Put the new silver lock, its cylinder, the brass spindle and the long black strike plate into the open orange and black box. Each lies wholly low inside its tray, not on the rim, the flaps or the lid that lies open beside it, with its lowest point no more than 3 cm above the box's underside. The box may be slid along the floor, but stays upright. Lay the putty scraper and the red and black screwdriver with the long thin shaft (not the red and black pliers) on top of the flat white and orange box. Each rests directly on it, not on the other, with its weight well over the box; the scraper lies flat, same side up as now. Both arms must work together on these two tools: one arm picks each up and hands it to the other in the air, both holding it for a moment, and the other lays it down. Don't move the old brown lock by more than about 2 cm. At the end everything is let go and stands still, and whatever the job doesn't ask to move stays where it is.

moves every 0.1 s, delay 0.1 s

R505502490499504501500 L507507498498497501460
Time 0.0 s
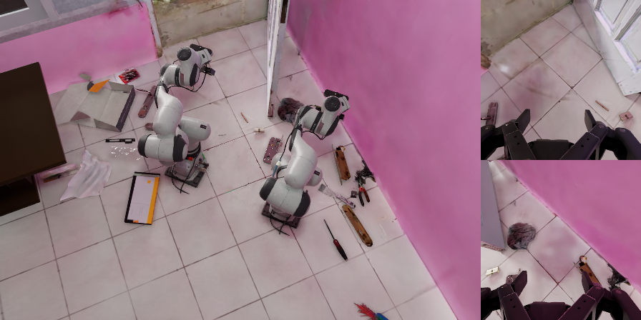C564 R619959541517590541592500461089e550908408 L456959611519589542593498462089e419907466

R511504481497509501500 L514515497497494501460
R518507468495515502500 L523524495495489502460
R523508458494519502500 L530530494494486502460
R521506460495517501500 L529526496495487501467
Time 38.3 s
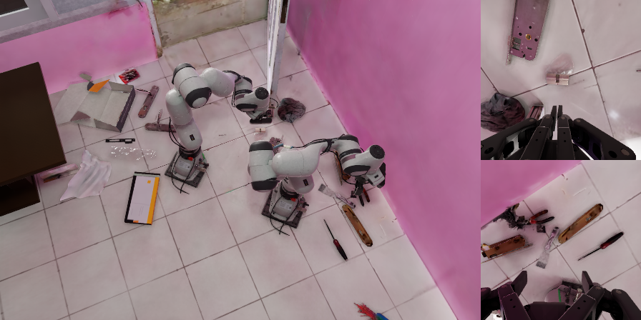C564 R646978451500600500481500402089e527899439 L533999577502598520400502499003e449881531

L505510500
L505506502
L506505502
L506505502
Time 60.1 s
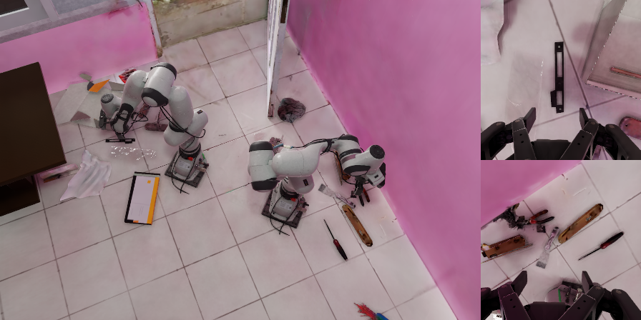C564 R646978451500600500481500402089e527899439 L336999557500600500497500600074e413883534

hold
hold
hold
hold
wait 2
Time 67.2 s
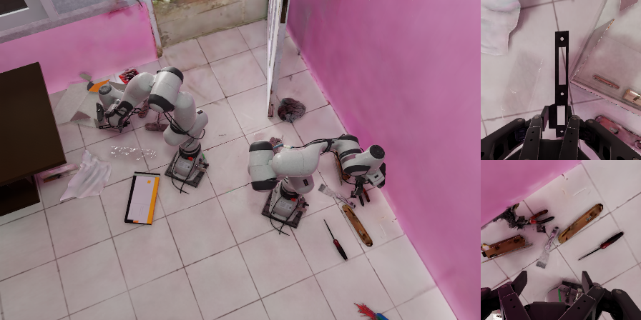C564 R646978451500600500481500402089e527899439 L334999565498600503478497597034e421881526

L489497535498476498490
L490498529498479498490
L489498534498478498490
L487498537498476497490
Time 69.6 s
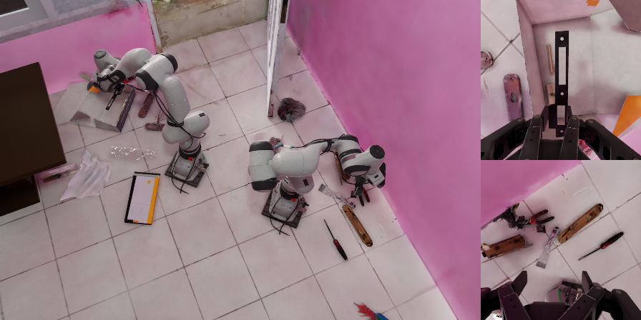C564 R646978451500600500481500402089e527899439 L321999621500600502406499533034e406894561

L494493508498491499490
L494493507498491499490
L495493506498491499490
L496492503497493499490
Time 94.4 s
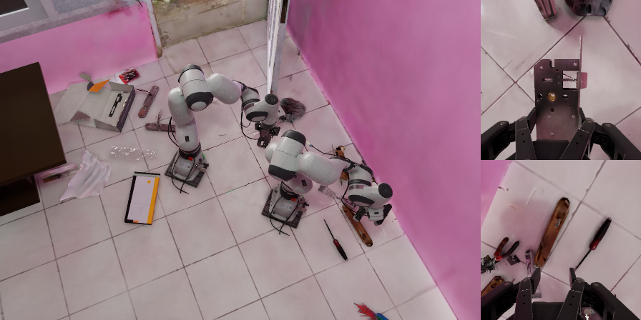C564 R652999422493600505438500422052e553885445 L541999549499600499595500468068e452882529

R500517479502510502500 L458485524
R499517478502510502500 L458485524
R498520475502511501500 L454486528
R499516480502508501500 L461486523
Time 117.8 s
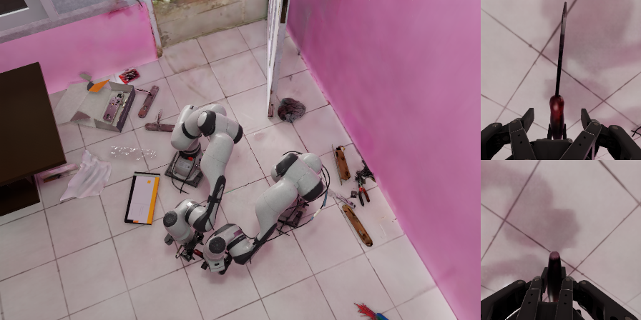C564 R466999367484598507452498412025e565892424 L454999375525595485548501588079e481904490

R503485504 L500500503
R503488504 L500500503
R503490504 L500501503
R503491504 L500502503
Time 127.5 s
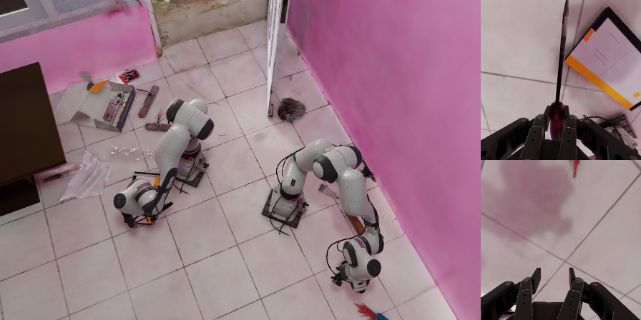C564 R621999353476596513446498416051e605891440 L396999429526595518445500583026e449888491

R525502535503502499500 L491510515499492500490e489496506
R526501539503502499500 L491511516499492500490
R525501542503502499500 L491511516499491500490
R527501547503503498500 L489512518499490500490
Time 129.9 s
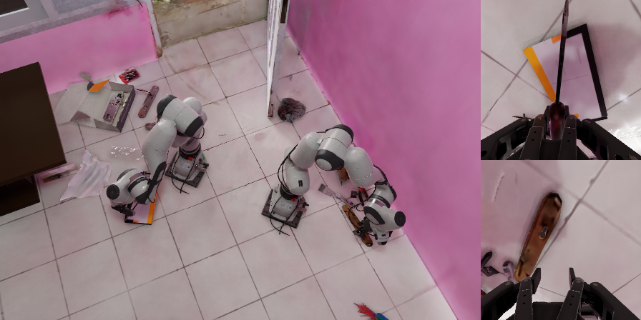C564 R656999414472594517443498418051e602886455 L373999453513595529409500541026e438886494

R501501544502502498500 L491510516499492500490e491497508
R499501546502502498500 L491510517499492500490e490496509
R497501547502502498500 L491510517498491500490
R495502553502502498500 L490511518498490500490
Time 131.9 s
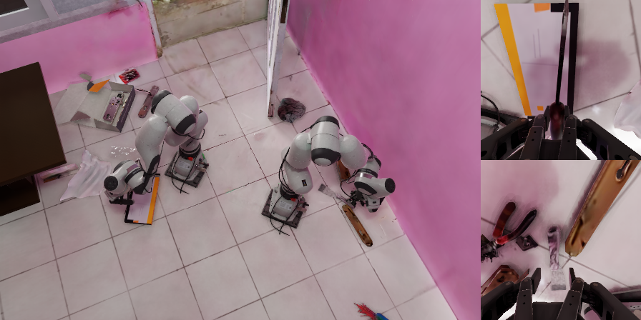C564 R652999457472594519440499420051e592882461 L359999468503595532400500508026e432885498

R494498513 L502507506
R495497510 L502506505
R496497509 L503506505
R496497508 L503506505
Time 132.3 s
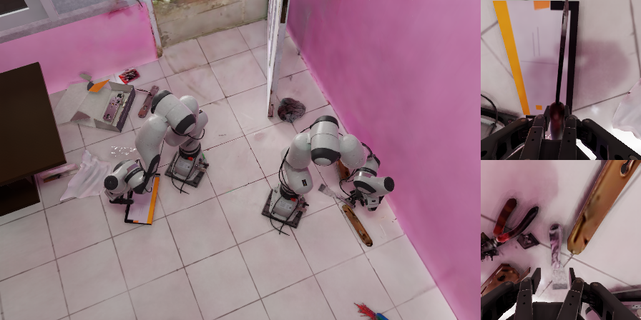C564 R652999459472594519440499420051e592882461 L359999469502595532400500507026e432885498

R496498508 L504506504
R496498507 L504504502
R497498505 L502502500
R499499503
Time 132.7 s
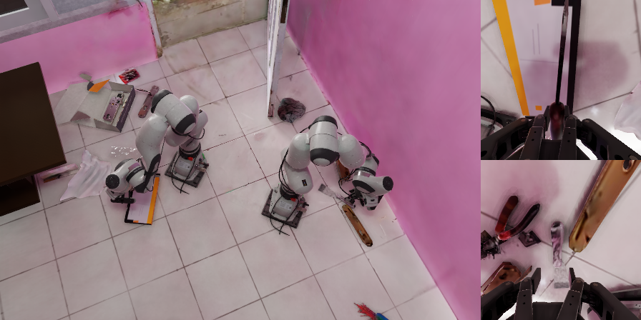C564 R651999460473594520440500420051e591882461 L359999470502595531400500507026e432884498

hold
hold
hold
hold
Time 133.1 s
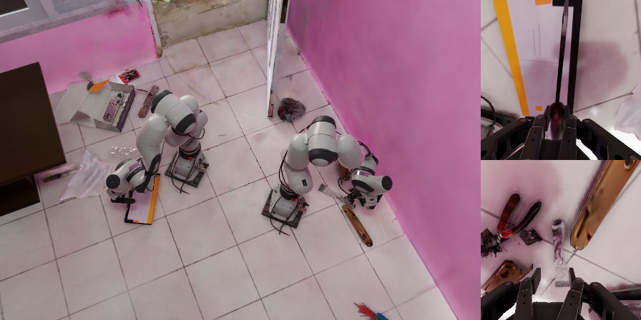C564 R651999461473594521439501420051e589882461 L360999470502595531400500506026e432884498

hold
hold
hold
hold
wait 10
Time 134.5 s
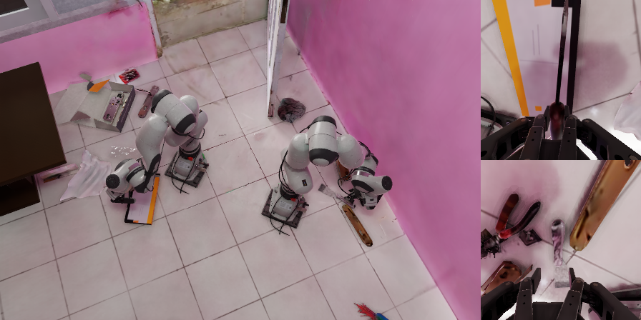C564 R651999461473594521439500420051e590882461 L359999470502595531400500506026e432884498

hold
hold
hold
hold
R498513502500500501490 L502511496
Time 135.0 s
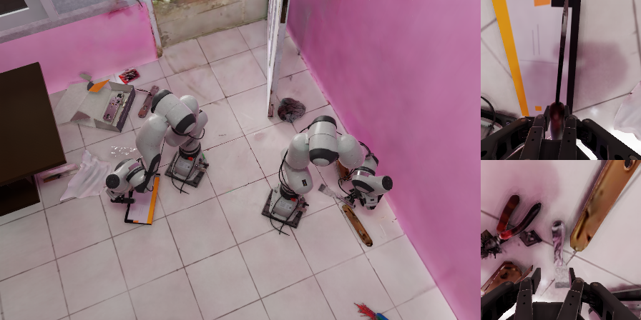C564 R651999461473594521439500420051e590882461 L359999470502595531400500506026e432884498

R498513502500500501490 L503513495
R498525502500500501492 L503522491
R498523500 L501519491
R498527499 L500523492
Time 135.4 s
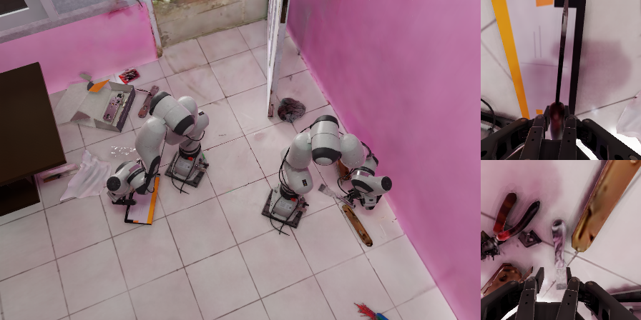C564 R651999462473594521438500422040e594883462 L361999468503595531400501506026e430885496

R499527498 L498525494
R500526498 L497526496
R500524497 L496524497
R500520497 L495521498
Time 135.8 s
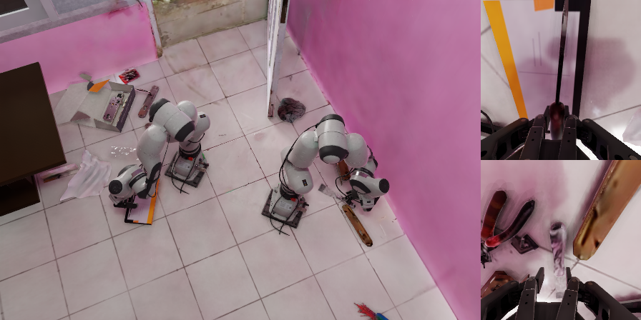C564 R650999463472594522438500422040e600885465 L362999466503595531400500508026e430888490

R501516497 L495518497
R501513497 L495515497
R501512497 L495514496
R501511497 L495513496
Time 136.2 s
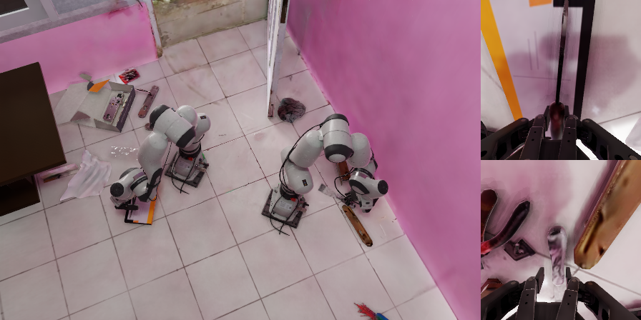C564 R650999463472594521438499422040e606887467 L362999466502595532400500508026e430891484

R501511497 L496513496
R501508496 L496511496
R501506496 L496508497
R501503496 L495506497
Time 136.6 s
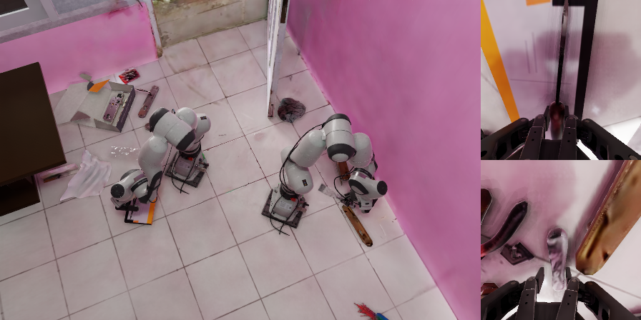C564 R649999463472594521438499421040e609889468 L362999466502594533400500508026e430893481

R501501496 L496504497
R501500496 L496504496
R501500496 L496504496
R500500497 L497503498
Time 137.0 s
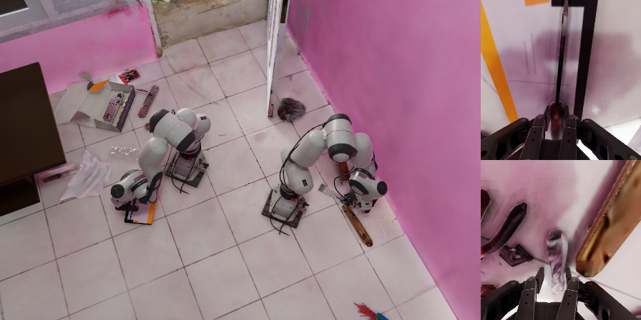C564 R650999462472594521439499421040e610889468 L361999466502595532400500507026e430893480

R500500497 L497502499
hold
hold
hold
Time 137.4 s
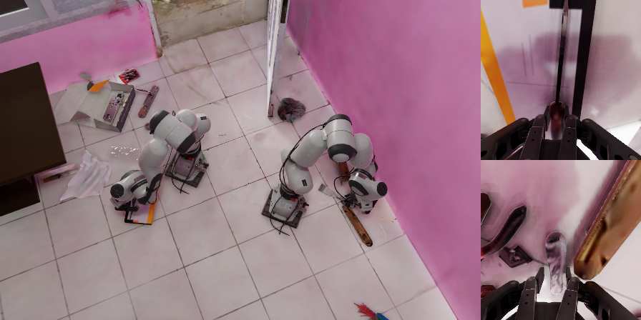C564 R650999461472594521439500421040e610889468 L361999466502595531400500506026e431894479

hold
hold
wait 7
R499500501500500500460 L501500500500501499530
R499499501500500500460 L501500500500501499530
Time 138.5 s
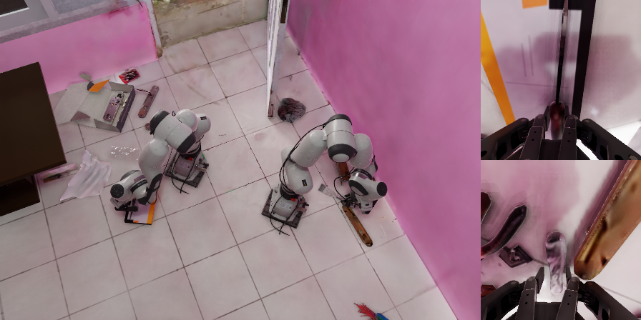C564 R650999462472594521439500421038e610889468 L360999465502595531400499506026e431894479

R499499501500500500464 L501500500500501499530
R500499501500500499474 L502500500500500499521
R500499501500500499474 L502500500500500499512
R500499501500500499474 L503500500
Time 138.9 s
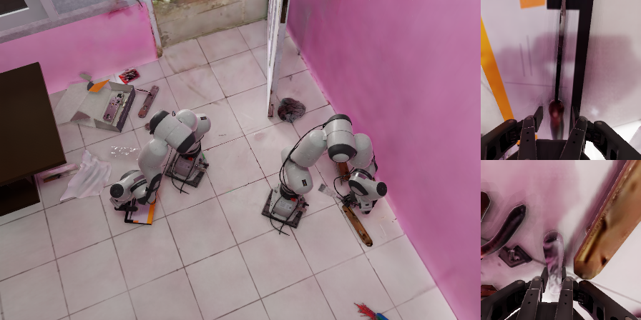C564 R650999462472594521439500421026e610889468 L360999466502595531400499507054e430894479

R500495501 L502489500
R500492501 L502478500
R496481499 L502461500
R492472497 L503447499500501500500
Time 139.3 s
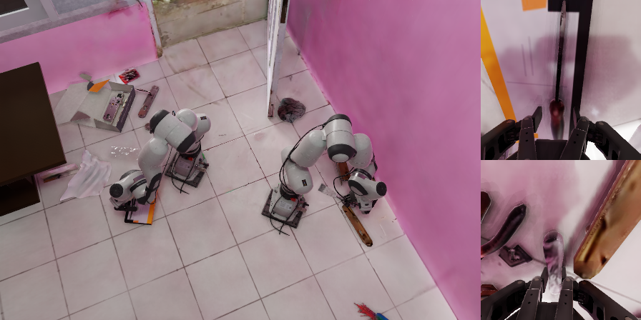C564 R650999462473594521439500421026e608888467 L360999465502595531400500507056e431893481

R484453492 L509441490500506500500
R476437490 L517442481500511499500
R479436482 L521458476500514498500
R484442475 L521473474501515499500e493493519
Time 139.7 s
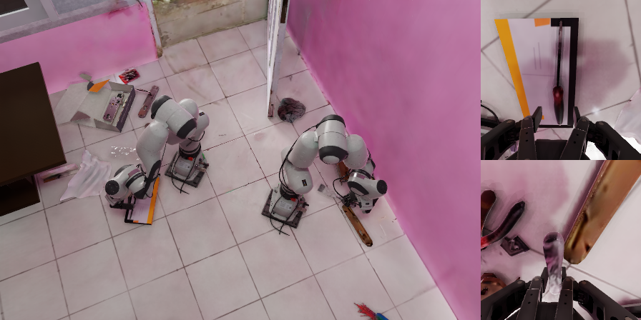C564 R647999458473594519441499420026e598884463 L360999461503595530401500511056e432886493

R489451467 L517484477503515500500
R491466472 L511490486504512501500
R495478467500502503490 L512494485505512501500
R498486461499501503490 L511496484505513502500
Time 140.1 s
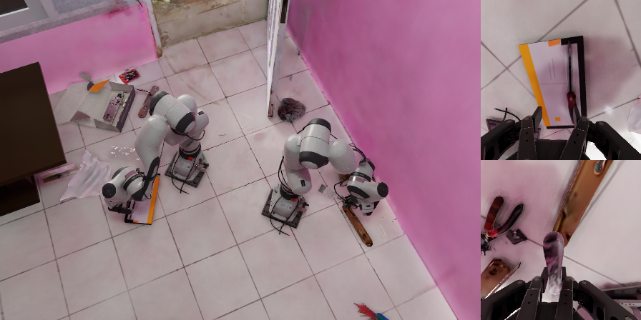C564 R645999451476595522439503421026e581881456 L366999453509596528403503523056e430885497

R502489452498500504490 L511496481505515502500
R503491456498499504490 L507498486506512503500
R502492451499499505490 L508498486506513503500
R501494448499498505490 L509498485506514503500
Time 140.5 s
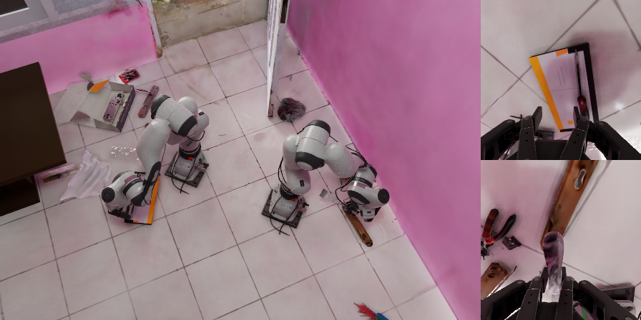C564 R646999442478595522438504422026e579881455 L370999446514595527406504534056e432886494

R499496441499498505490 L511497482506515502500
R498497449498498505490 L508498486506512502500
R496497448498498506490 L508498486506513503500
R493496447498498506490 L510498485506514503500
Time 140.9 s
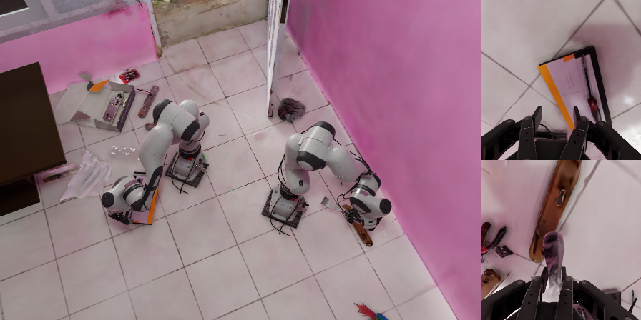C564 R646999430478595523437504422026e582881454 L374999440518595527410504544056e435888489

R492496442498498506490 L513497483506515502500
R492495449499498506490 L510498486505513502500
R489495448499498506490 L507498486505513502500
R487495448499498505490 L506498485505514502500
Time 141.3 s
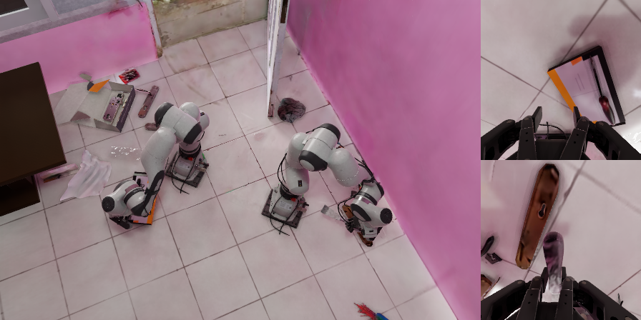C564 R645999419478595522437504422026e586882453 L378999434521594526415504553056e437889487

R485495444499498505490 L507497482505515502500
R485495452499498505490 L505498486505513502500
R483495451499498506490 L501498485506513502500
R481494451499498506490 L497499484506514502500
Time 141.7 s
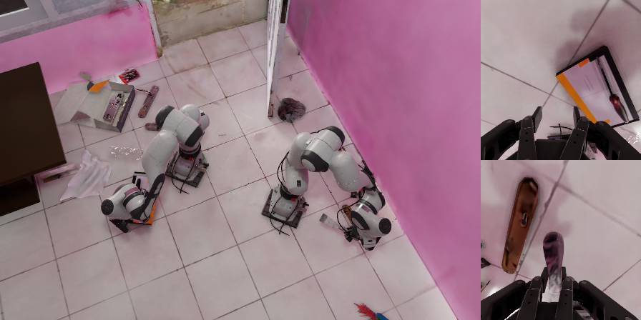C564 R641999406478595522437503422026e589883451 L382999428525594524422505563056e438891483

R478494447499498506490 L494499481506515502500
R480494454500498506490 L493500485506513502500
R477494453500498506490 L502500487506513502500
R475494453500498505490 L511499489506514502500
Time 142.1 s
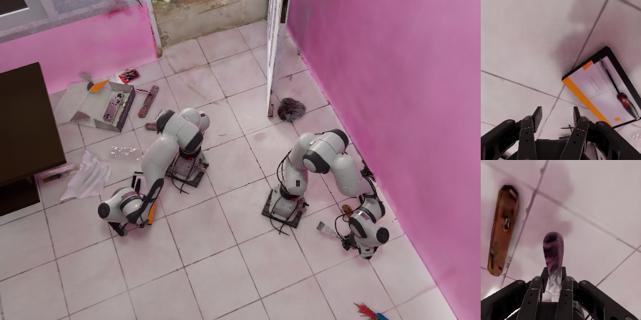C564 R637999395478595522437503422026e592884450 L382999422529593522430505571056e438894480

R472494449500498505490 L519498488505515502500e506502498
R476494457500499505490 L517498492505513502500
R474493457500499505490 L520497492505513501500
R472493458500499505490 L523496491504514501500
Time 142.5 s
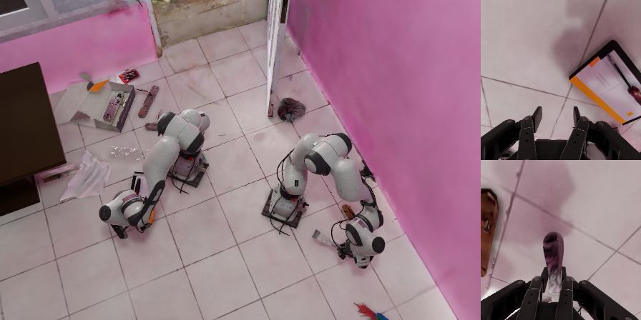C564 R630999384477595521438502422026e595885447 L386999418531593520439503579056e439895478

R469493455501499505490 L526494489504516500500
R473493461501499505490 L522494492504513501500
R470493461501499505490 L523494493503513500500
R469493461501499504490 L524493492503514500500
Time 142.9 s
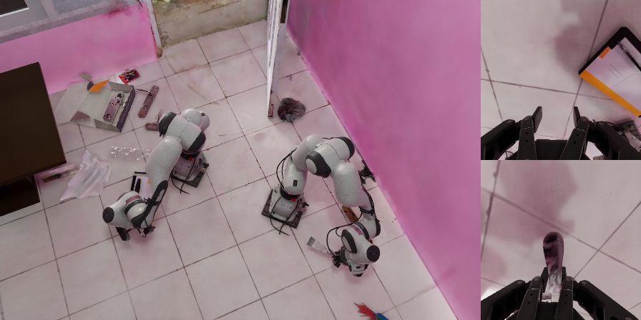C564 R622999375477595520438502422026e597886445 L392999414533593518448502585056e441894479

R465493459501500504490 L527493491503516500500
R470493465501500504490e519510491 L522494495503514500500
R467493467501500504490e517509490 L523495495503514500500
R465493468502499504490 L523495495503515500500
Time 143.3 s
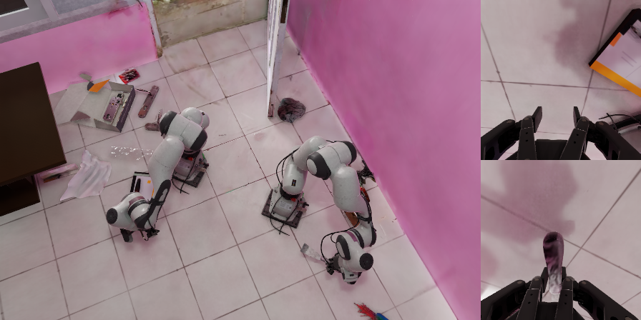C564 R613999366476595520438501422026e598887442 L399999409536592515457502590056e442894480

R461493467502499504490 L526496494503517500500
R467493472501500504490 L521497498503514500500
R463492476501500504490 L521497497502514501500
R460492479501500503490 L521498496502515501500
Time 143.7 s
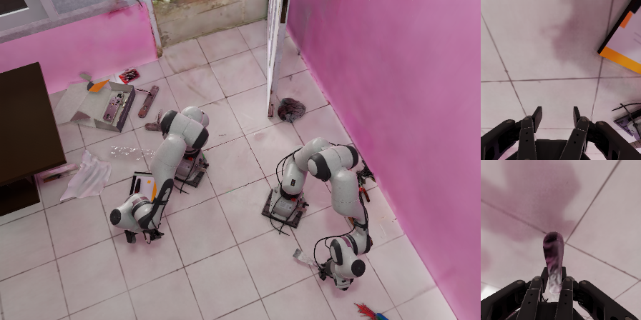C564 R603999360476595520438501422026e600889440 L406999406539591512468502595056e443893481

R454491480501499503490 L524498494502517501500
R460492482501499503490 L520499497502514501500
R456492483500499503490 L520499496502514501500
R453492485500499504490 L521499495501515501500
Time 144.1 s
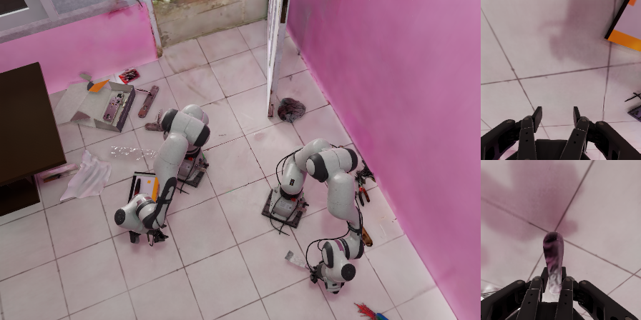C564 R593999357477595522437502422026e598889438 L413999402541591508478501598056e445892483

R448493485500498504490 L523498493501517500500
R455494488500498504490 L519499497501515500500
R453495490499498503490 L520499497502515500500
R451495491499498504490 L521499496502516500500
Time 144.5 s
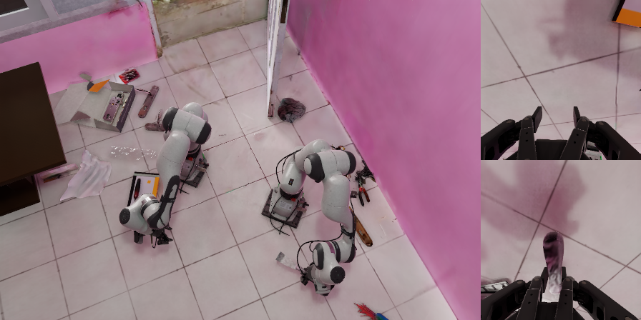C564 R581999355476595522437502423026e596889437 L419999398543590503490502599056e446891485

R447494492499498503490 L524499494502517500500
R455494493500498503490 L519500496502514501500
R454493495 L520500497502514501500
R453493496499498502490 L520499496502515500500e498492515
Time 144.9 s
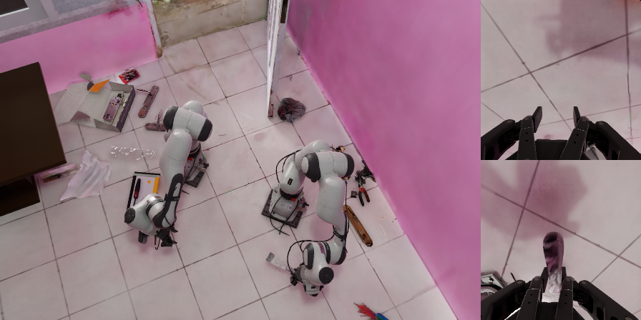C564 R569999355476594522437502423026e594888435 L426999394543590498501501600056e447890487

R448492496499498502490 L523499494502517500500
R456493497 L519499497501514500500
R455492497 L522500496501515500500
R454492497 L523500495501515499500
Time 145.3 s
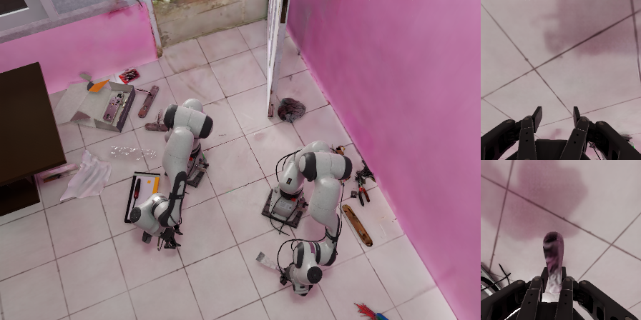C564 R556999355475594522437501423026e591888434 L431999391543590493513501599056e447889489

R450491497 L526500494502517499500
R457492497 L521501497502514499500
R455492498 L522502496502514500500
R453492498 L522502495502515500500
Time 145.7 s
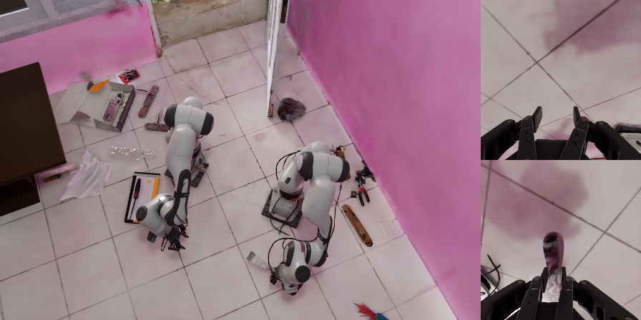C564 R545999356476594522437502423026e588888433 L438999387543589488524501597056e448888491

R447492498500498503490 L525501493501516499500
R454492497500499503490 L521502496501514499500
R452492497500499503490 L521502496502514499500
R450492496500498504490 L522501495502515500500
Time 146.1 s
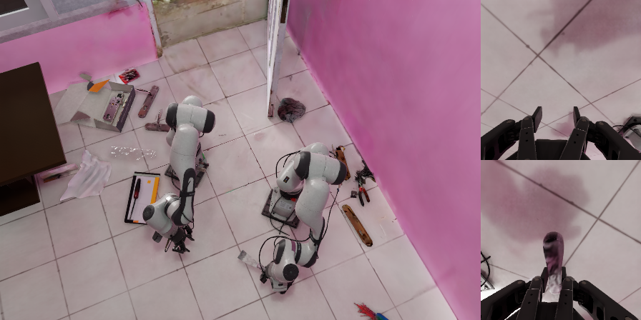C564 R535999357477595522436502423026e586888432 L444999383543589483534502594056e449888493

R444491495500498504490 L524500493502516500500
R452491494501498504490 L521501496501514500500
R450491493501498504490 L523502495501514499500
R449491492501498504490 L524502493501515499500
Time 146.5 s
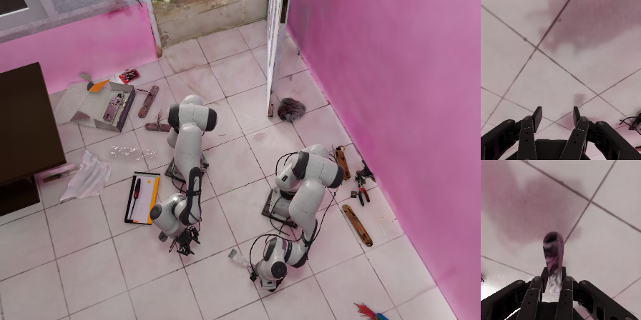C564 R523999359477595521436502423026e583889430 L451999379541589479544501590056e451888494

R446491491501499504490 L527502490501516499500
R455492491501499503490 L521503493502513500500
R453492491501499503490 L522503490502511501500
R452493491501499503490 L522504485502510502500
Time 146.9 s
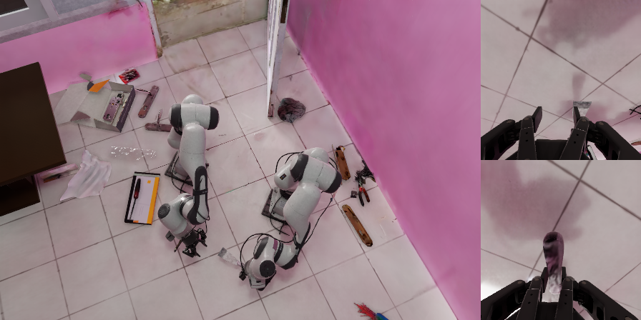C564 R509999360476595521437501423026e581890426 L460999376541587473554500584056e454888494

R447493491501499503490 L525504479501510502500
R454493491501499503490 L520505481501509503500
R453492491501499503490 L522507479501507503500
R451491491 L523507477501506503500
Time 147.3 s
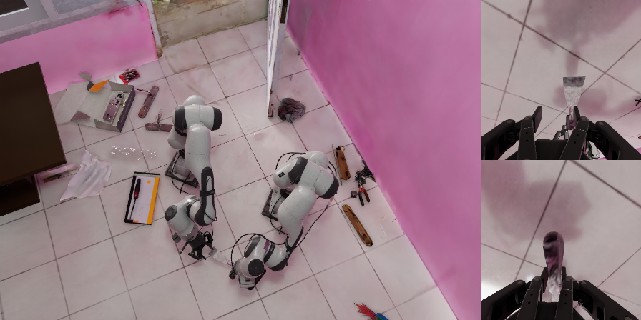C564 R497999361476595521436501423026e578892422 L467999372540587471559499581056e458890493

R448490490 L525506474501505503500
R457491491 L518507478502504503500
R467483491 L509508484502504503500
R478476490 L501508491502504502500
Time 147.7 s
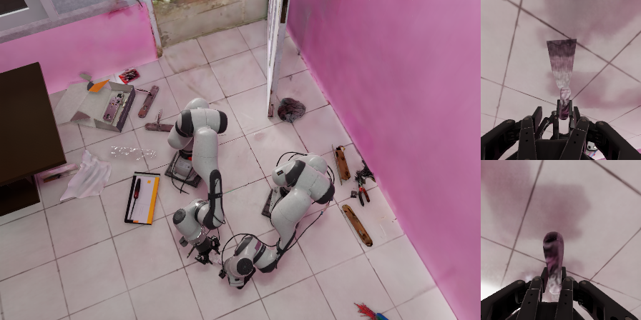C564 R485999362475595521436500423026e575894419 L475999366539587470560501580056e463893491

R485472489 L498506495502504501500
R489473492 L497504497502503501500
R491473496 L498503497502503501500
R493473498 L499502498502503501500
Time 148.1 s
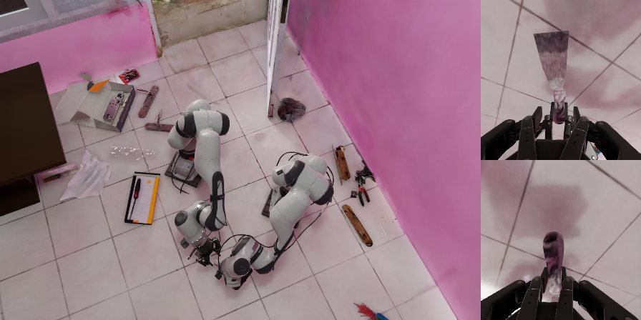C564 R482999359474594520437499423026e574894419 L475999365538588470561501579056e465894490

R495473499 L499503499502502501500
R497473499 L499503500
R497474500 L499502500
R497474500
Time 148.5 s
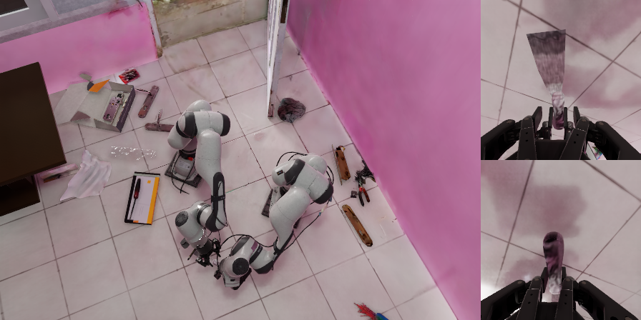C564 R481999359474594520436499423026e574894420 L475999364537588470563501578056e466895489

R497475500
R497477500 L498499501
R497479500e496494509 L498499501
R497482501e497495507 L498499502
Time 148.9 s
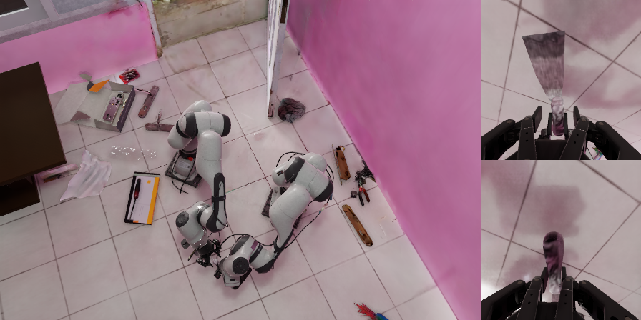C564 R481999359474595520437499422026e574893421 L475999364536588470563500578056e466895489

R497484501 L499499502
R497485500
R497486500
R497487499
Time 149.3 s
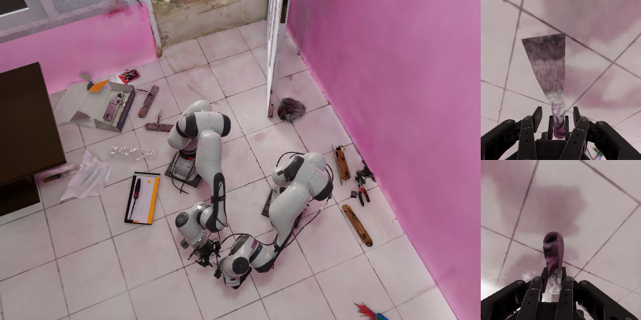C564 R481999359474594521438500422026e573892422 L474999364536588470563500578056e466895489

R498490499
R498495500
hold
hold
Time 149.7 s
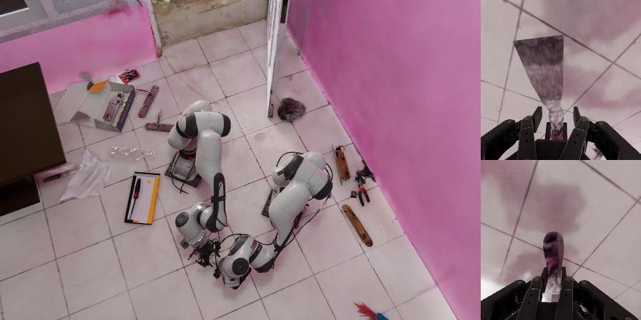C564 R480999359473594522437500422026e573891423 L474999364536589471563501578056e466895489

hold
hold
hold
hold
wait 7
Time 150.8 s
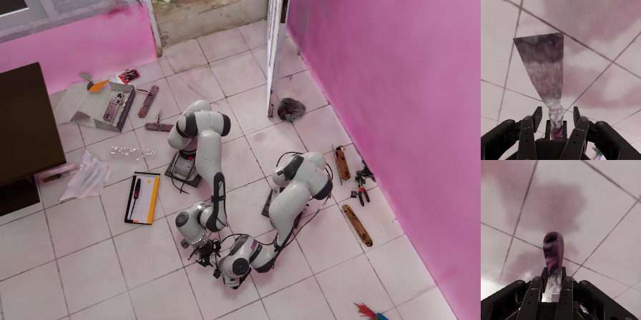C564 R480999359473594522437500422026e573892423 L475999364536588470563500578056e466895489

hold
hold
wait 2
L500500499500500500460
L499500499500500500460
